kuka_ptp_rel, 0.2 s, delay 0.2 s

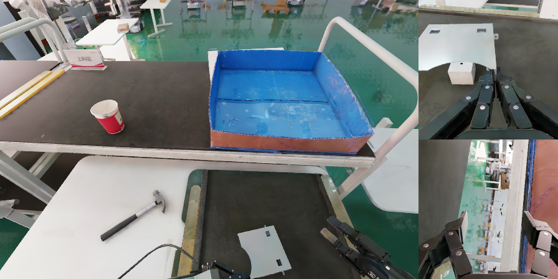R joints 12 -43 -6 35 -15 -79 -138, 409 -328 167, 85 51 -15, 9 12 99, 69. L joints -39 59 51 -69 51 46 26, 305 -115 88, 18 -93 -31, -98 -19 -1, 2. Camera 242 -20 696, 69 2 -72, -1 -100 -3

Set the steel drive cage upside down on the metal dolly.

R: GRIP(70.2)
L: PTP_REL {A1 -0.39, A2 1.61, A3 -0.51, A4 4.15, A5 -0.20, A6 2.17, A7 2.74}
L: GRIP(0.0)
